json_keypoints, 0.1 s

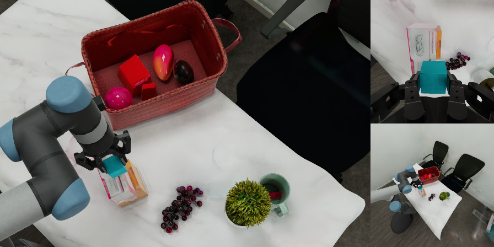R 363 -65 256, -7 -30 -95, 88 -47 8, 38. Camera 240 -377 1399, 25 20 -95, 61 -79 0
{"arm": {"points": [372.2, -29.7, 370.0, 338.0, -51.5, 253.5, 388.5, -78.8, 258.0]}}

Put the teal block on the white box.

{"arm": {"points": [358.8, -14.2, 342.2, 341.4, -45.3, 227.2, 359.3, -55.0, 228.9]}}
